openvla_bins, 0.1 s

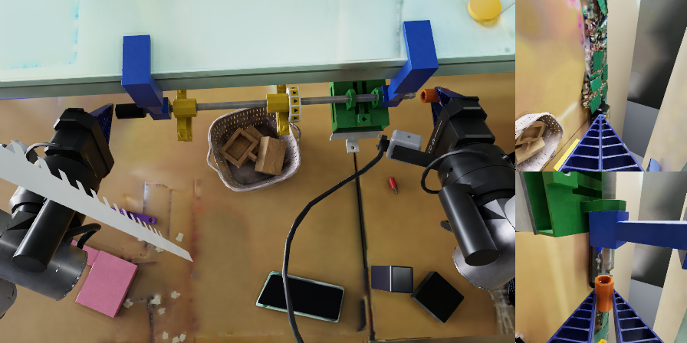R 298 -125 640, -5 -71 70, -2 -70 -72, 22. L -250 -106 640, 4 -73 69, -3 -69 -73, 0. Camera 924, 0 -24 -97

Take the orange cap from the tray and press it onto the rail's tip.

125 128 127 128 128 128 0 130 128 128 128 128 128 0
